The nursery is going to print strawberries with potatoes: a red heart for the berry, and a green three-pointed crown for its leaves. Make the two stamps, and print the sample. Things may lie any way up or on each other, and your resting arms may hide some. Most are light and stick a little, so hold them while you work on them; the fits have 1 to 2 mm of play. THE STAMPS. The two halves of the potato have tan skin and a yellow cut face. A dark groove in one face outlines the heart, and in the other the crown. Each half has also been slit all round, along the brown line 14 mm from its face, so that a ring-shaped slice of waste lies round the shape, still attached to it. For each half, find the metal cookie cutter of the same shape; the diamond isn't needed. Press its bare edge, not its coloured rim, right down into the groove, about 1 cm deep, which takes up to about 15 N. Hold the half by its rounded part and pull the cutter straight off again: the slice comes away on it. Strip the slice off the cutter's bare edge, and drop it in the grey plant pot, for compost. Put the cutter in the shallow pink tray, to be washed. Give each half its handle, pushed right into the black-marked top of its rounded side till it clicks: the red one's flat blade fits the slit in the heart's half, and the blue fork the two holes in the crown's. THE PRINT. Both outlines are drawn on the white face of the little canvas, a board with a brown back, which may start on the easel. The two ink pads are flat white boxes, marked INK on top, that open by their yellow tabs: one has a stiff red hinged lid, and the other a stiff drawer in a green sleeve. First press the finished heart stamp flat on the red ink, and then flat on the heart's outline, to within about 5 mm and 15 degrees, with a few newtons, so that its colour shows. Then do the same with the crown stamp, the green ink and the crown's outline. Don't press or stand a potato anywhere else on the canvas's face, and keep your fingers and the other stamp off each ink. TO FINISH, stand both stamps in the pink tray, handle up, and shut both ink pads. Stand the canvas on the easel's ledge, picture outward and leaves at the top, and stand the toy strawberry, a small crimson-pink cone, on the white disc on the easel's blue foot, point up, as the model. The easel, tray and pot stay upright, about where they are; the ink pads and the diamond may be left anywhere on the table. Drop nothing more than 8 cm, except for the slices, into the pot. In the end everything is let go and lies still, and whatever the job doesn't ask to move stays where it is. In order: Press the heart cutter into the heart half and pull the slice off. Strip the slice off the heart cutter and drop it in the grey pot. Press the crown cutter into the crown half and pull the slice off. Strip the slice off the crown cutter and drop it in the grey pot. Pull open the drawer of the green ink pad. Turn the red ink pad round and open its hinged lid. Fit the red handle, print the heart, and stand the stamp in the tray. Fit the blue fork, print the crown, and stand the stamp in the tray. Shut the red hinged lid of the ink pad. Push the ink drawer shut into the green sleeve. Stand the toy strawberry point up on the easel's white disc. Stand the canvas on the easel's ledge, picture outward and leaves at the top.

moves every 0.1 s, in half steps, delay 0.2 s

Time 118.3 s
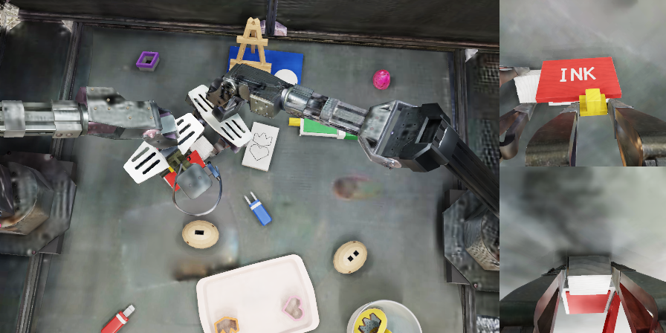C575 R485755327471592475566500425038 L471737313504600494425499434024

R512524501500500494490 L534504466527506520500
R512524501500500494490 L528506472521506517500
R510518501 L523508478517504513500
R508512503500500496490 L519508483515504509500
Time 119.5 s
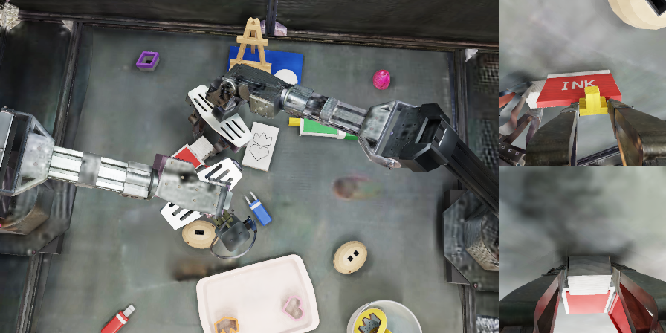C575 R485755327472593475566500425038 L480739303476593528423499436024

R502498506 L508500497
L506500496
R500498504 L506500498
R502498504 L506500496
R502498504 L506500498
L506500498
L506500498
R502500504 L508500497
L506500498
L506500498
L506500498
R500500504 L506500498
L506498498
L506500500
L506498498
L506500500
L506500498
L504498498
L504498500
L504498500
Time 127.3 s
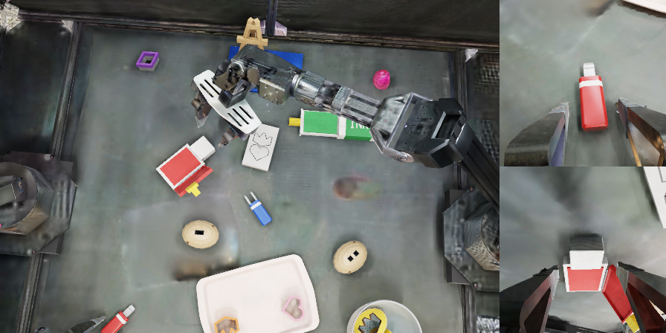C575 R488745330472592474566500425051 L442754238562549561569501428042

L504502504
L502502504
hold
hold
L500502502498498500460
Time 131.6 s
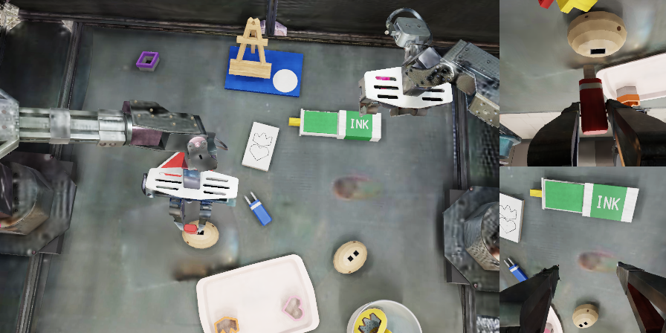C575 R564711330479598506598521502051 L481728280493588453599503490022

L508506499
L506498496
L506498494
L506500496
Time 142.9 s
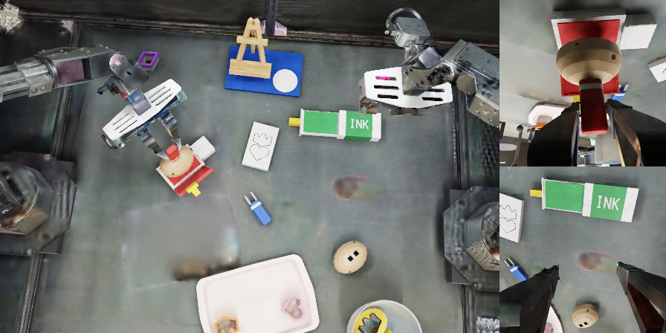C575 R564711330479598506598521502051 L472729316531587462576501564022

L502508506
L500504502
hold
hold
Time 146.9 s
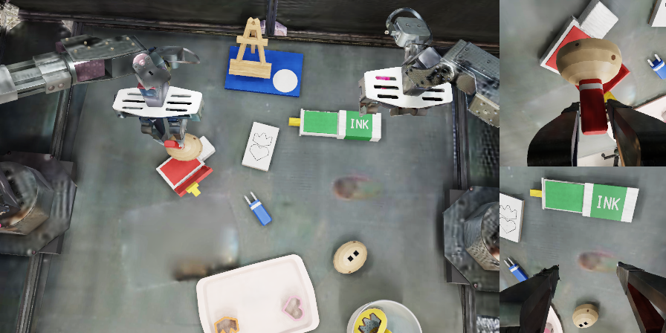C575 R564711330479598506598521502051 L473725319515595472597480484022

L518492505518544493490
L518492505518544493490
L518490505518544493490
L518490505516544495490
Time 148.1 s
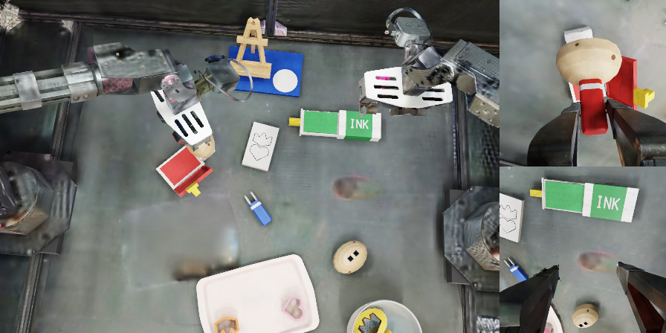C575 R564711330479598506598521502051 L478726323504599489552488415022

L526484504516546495490
L526484504516544497490
L522484502512528495490
L516486499506514496490
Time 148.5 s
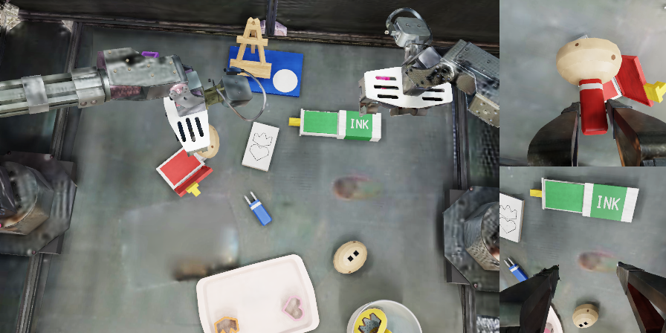C575 R564711330479598506598521502051 L480725324502600496526495404022

L514486499504506496490
L514486499504502496490
L514486499502502494490
L512488499502502494490
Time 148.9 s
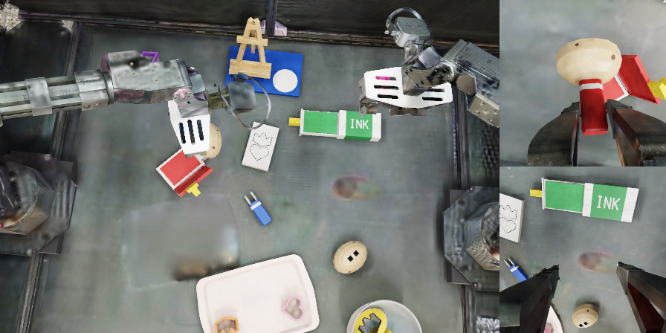C575 R564711330479598506598521502051 L481725325502600498518498402022

L510488497
L506490498
L504492498
L502492502
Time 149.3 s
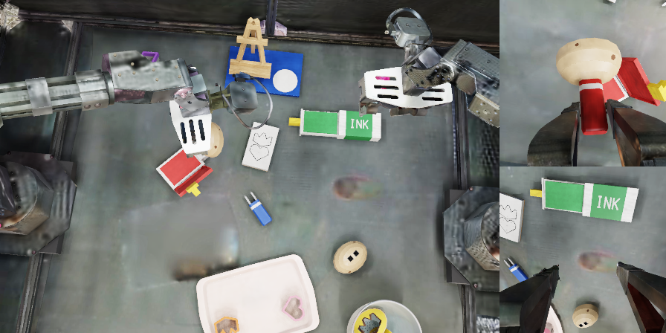C575 R564711330479598506598521502051 L482725325503600499518498402022

L500496500
hold
hold
hold
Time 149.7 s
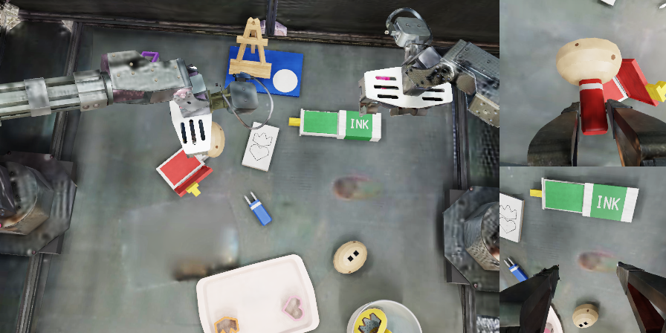C575 R564711330479598506598521502051 L483724325504600499517498402022

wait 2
L506498502504516502490
L512496505510532501490
L516498505512540503490
L516502503514542505490
L516504505515542507490
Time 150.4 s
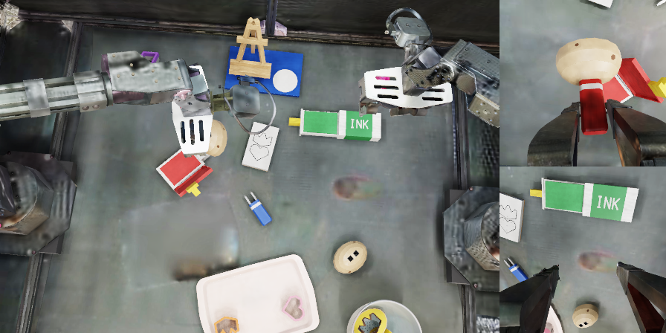C575 R564711330479598506598521502051 L484722325505600502505502400022

L516504505513542507490
L516504505513542507490
L519502507513540507490
L520504503515540509490
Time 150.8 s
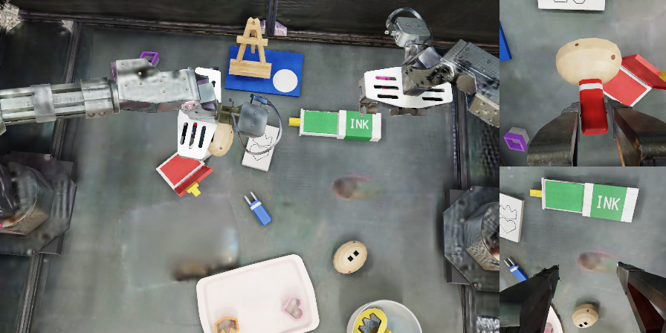C575 R564711330479598506598521502051 L487721326505599509477510403022

L520502503515542509490
L522502502515544509490
L522500504515546509490
L524500502517546511490
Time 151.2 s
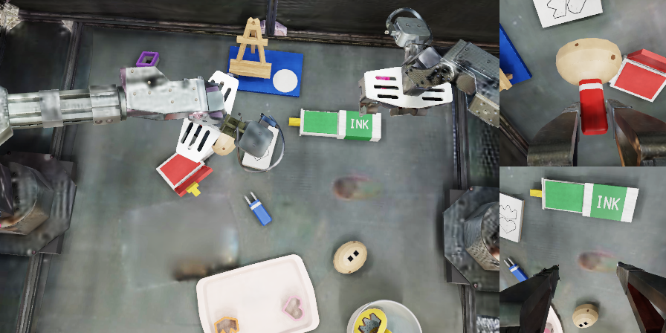C575 R564711330479598506598521502051 L491720326505599516452517414022

L526498502519548511490
L530494500519552513490
L532494500521556515490
L536492497523560516490
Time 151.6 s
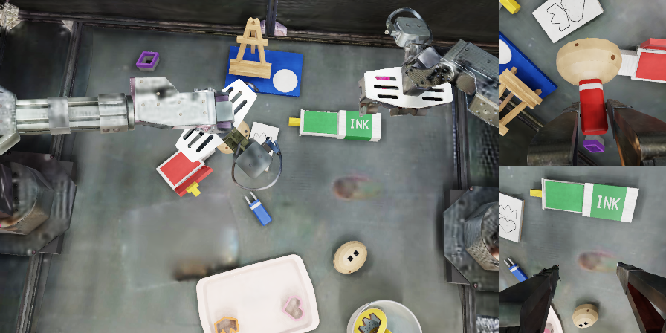C575 R564711330479598506598521502051 L495718327506597523430521432022

L540492495525564516490
L542490493527568520490
L546486493529570520490
L543488491530564522490
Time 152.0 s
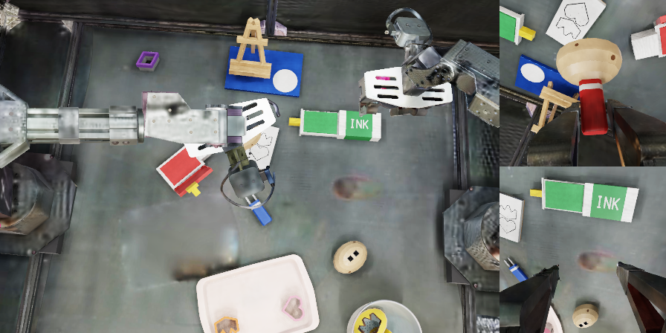C575 R564711330479598506598521502051 L503715326510593534406520473022

L543488489527560520490
L535510491523548518490
L528534496519534515490
L518566499513520509490
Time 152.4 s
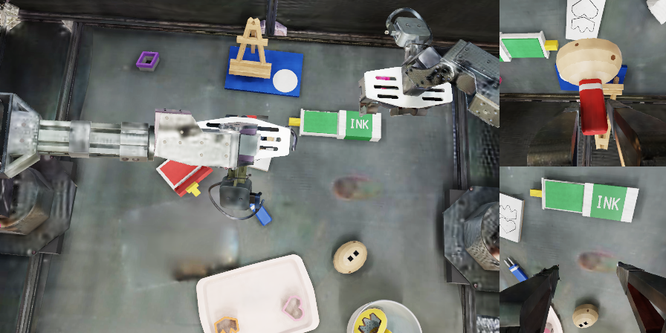C575 R564711330479598506598521502051 L510712324515589544402509516022

L508588499506510506490
L498588500504504506490
L494570500502502506490
L492558501
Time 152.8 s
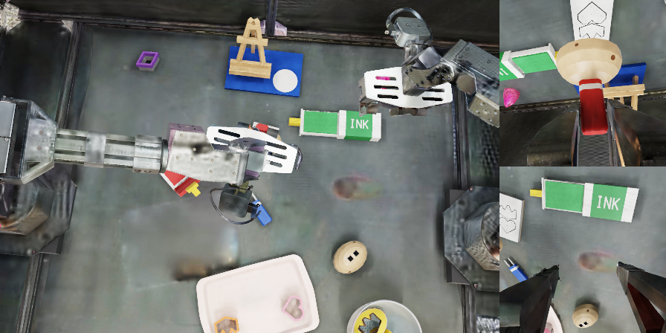C575 R564711330479598506598521502051 L514721323518586547404505528022

L494556500
L492542503
L490530503
L490520503
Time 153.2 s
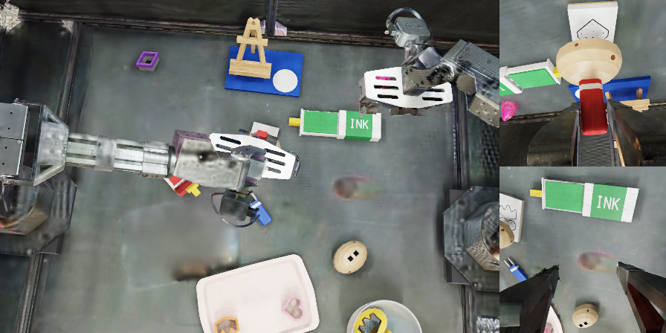C575 R564711330479598506598521502051 L514728323519586547405504529022

L490518503
L488518503
L490516503
L492512503
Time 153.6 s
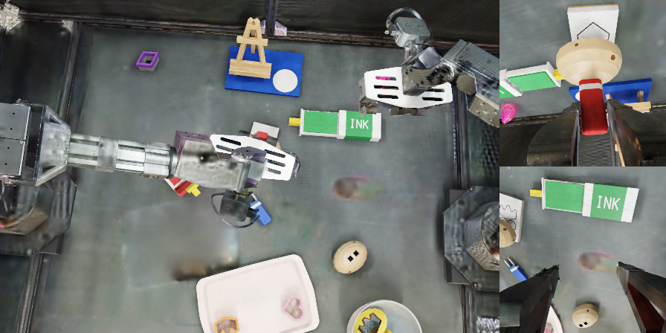C575 R564711330479598506598521502051 L514730323518586547405504530022

L496508502
L498504500
hold
hold
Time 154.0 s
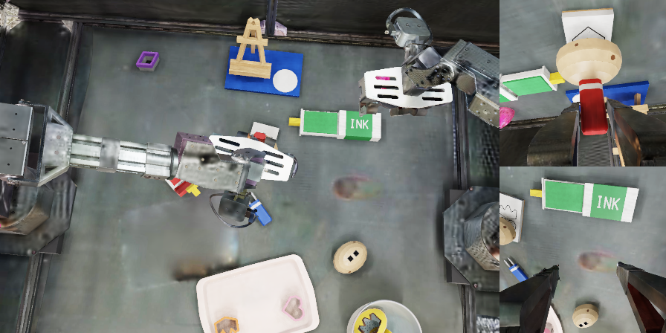C575 R564711330479598506598521502051 L513731323517586548404502529022

hold
L498506500
L496514498
L498518498
L500516496
L502512498
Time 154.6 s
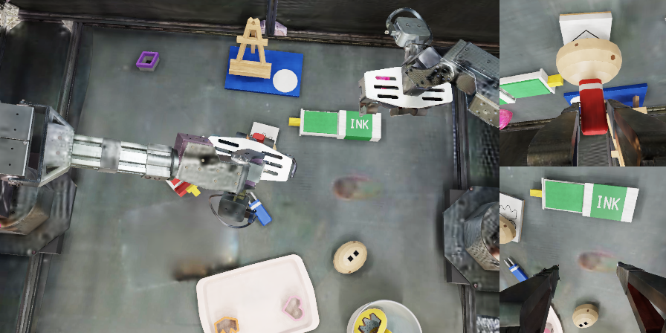C575 R564711330479598506598521502051 L513733323516586548404502529022

L500512498498500500490
L496516498496500502490
L494520496
L494518498
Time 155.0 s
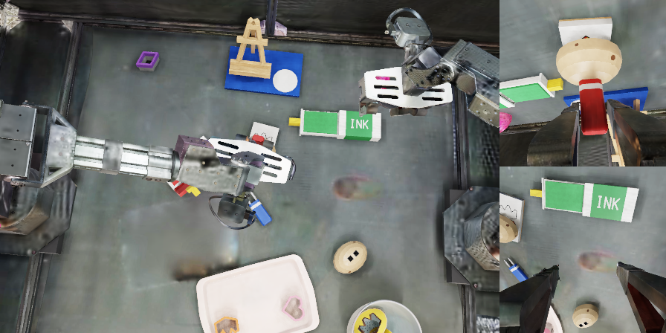C575 R564711330479598506598521502051 L513734323516586548404502529022

L494516498
L494518498
L494518498
L494518498
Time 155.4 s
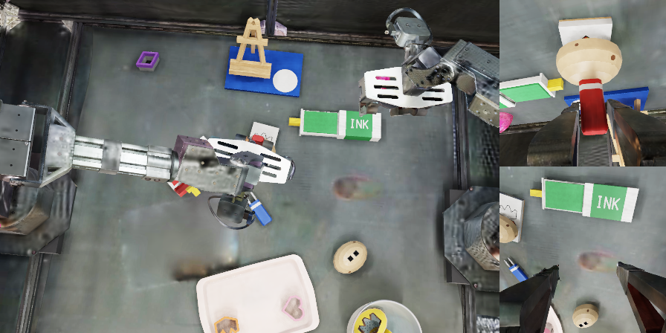C575 R564711330479598506598521502051 L513734323517586548404502530022

L494518498
L494518498
L494518496
L496502500498498502490
L498486502502500500490
L499450492500498500490
L501414482498496498490
L509420427494486496490
L517446372491478493490
L508478337490474495490
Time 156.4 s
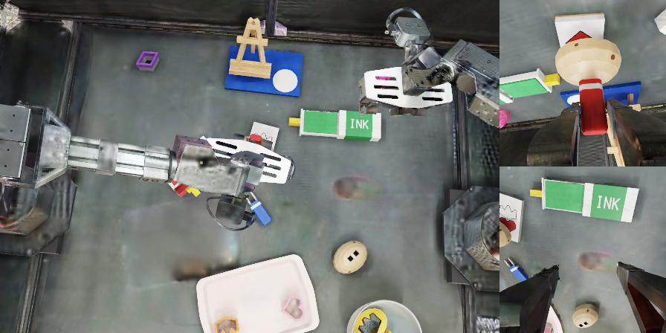C575 R564711330479598506598521502051 L511731322514586548404500528022

L498496326492474499490
L484500333494474500490
L473500340496474502490
L461500342498474502490
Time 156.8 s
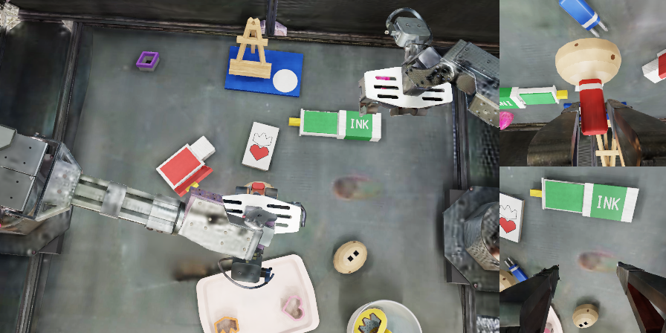C575 R564711330479598506598521502051 L512725297508588547401503512022

L451498345500474502490
L446496359502478500490
L445496374504482500490
L458514411502486500490
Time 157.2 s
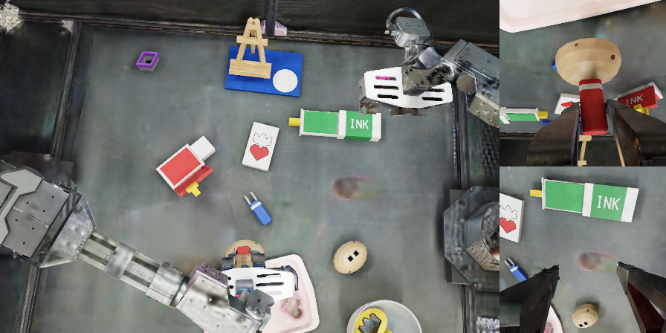C575 R564711330479598506598521502051 L504727266498588548400502492022

L472534440502492500490
L488536471
L499532486
L502528494
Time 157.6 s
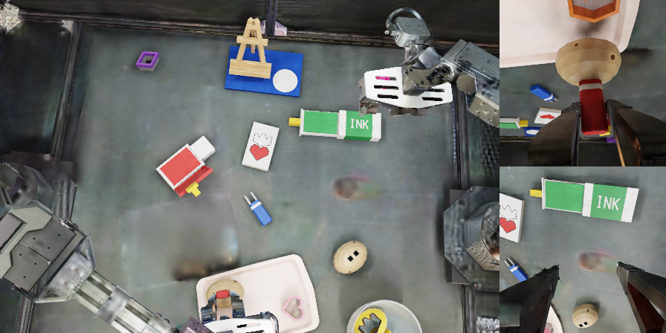C575 R564711330479598506598521502051 L496731251494586550401502485022

L502528496
L498516496
hold
hold
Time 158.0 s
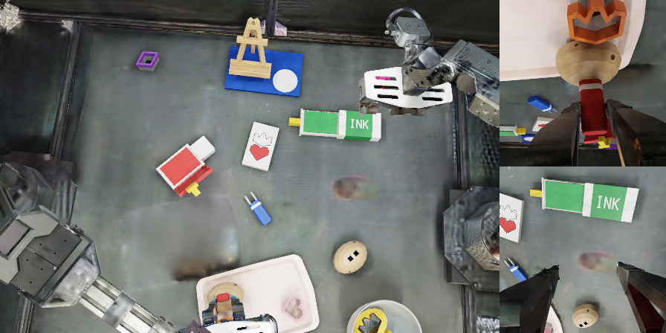C575 R564711330479598506598521502051 L496737250494586550401502484022

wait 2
L500498500498498500516
L500498500498498500516
L500498498498500500513
L502496502
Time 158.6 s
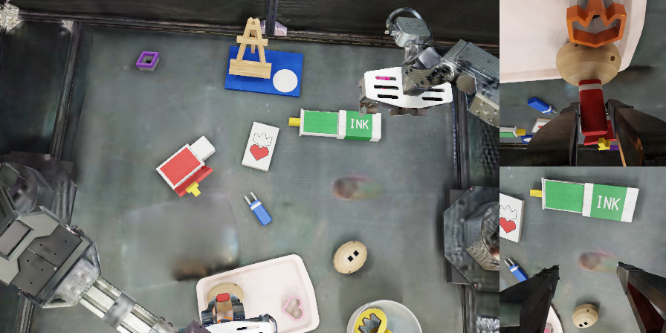C575 R564711330479598506598521502051 L496737250494586550401502484023

L502496502
L502496504
L502496502
R485528493509498485491 L505466482
R471556486516498473491 L505438464
R456566477522492470495 L507432461
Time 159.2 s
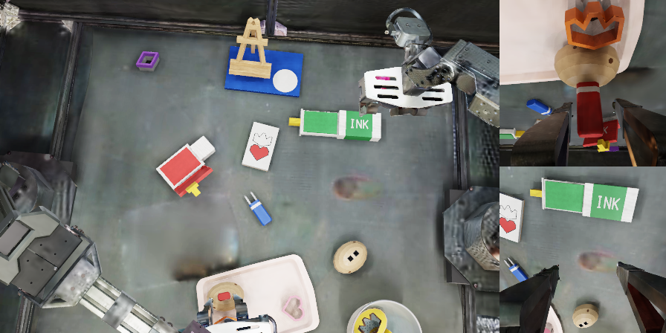C575 R564711330480598507598520501049 L496737249493587549401502484036

R458560477524490472500 L501444464
R454560475530488476500 L500464474
R446560472537484479500 L501478482
R424562451543476485500 L501492488
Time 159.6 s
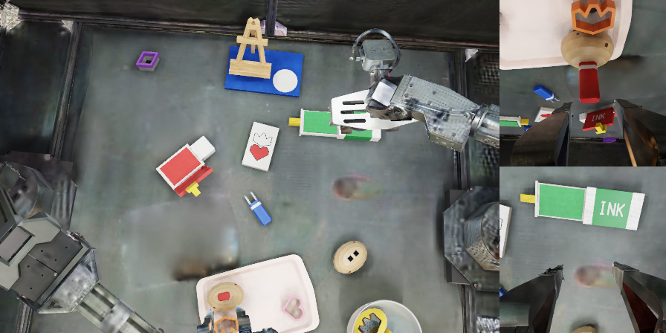C575 R557721327495598519600504505043 L497726244494587549401503483036

R412560440549470490500 L501500492
R406556422548464499500 L501504492
R408552412544458505500 L502504494
R417544404535458512500 L502504494
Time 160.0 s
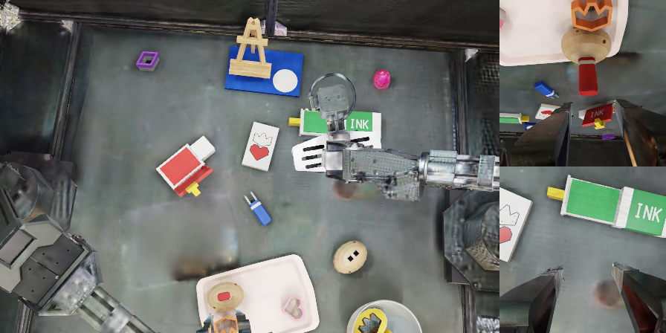C575 R543732318498590544598495517043 L497724243494587549402502483036

R423540401531458514500 L502504494
R437534404523462512500 L502502496
R449530407519464513500
R460526415515470511500
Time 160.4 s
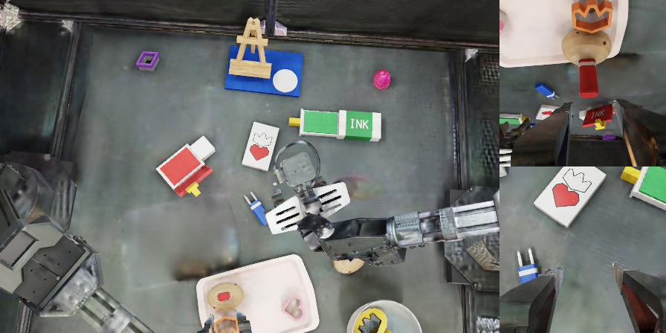C575 R527740301478578558592497539043 L497724242494587549401502483036

R468522422511472511500
R484514451506482506500
R495504480504492502500
hold
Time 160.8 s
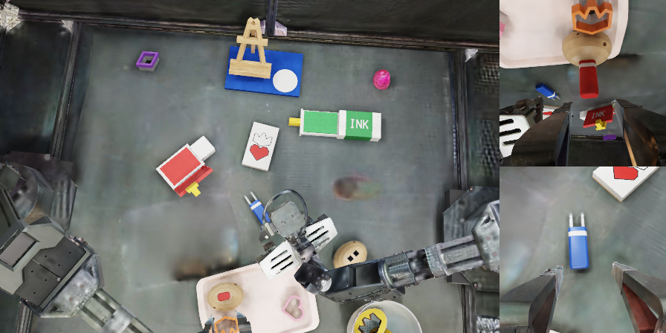C575 R519745285463572558584500554043 L497724242494587549401502484036

R504498504
R502494502
R502496502
R504496502
hold
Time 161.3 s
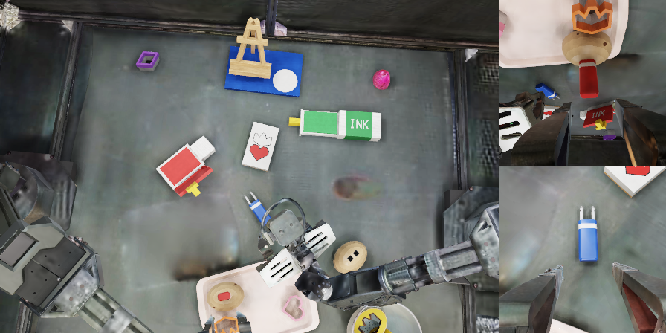C575 R519746284461571558583500556043 L497724242494587549401502484036

R504498502
hold
hold
R498496498
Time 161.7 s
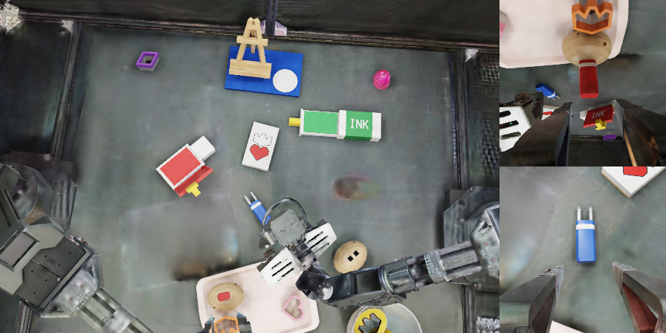C575 R519746284461571559583499556043 L497724242494587549401502484036

hold
R483520519
R469542540
R467552546
R469546544
R480534526
R487522513
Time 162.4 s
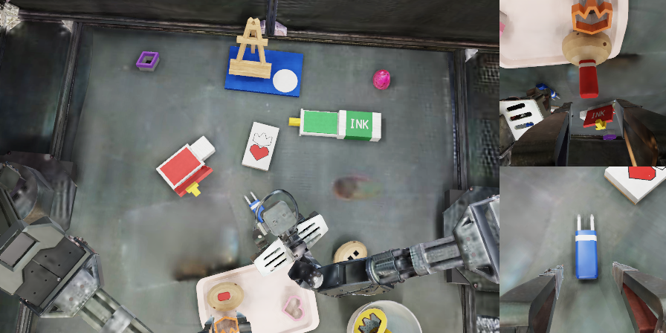C575 R516751290461571559583499556043 L497724242494587549401502484036

R490512503
R492508501
R494506502
R492506501
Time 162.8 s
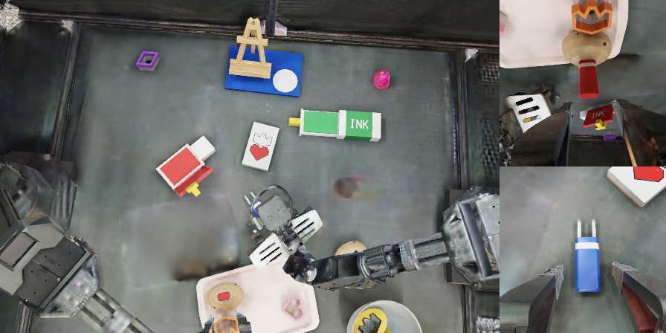C575 R515754292461571558583499556043 L497724242494587549401502484036

R494506502
R494502504
R496502502
hold
